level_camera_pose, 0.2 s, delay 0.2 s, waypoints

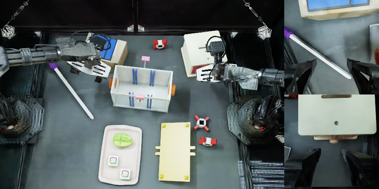R 269 975 483, -7 88 46, 99 1 13, 46. L -210 949 453, -20 98 9, 93 22 -28, 63. Camera 1066, 0 93 37, 100 0 0
R567744371493588546599501513046 L447737363480598509593522472063

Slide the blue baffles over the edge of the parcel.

R568744371493588546599501512045 L463731391482598511593521471063
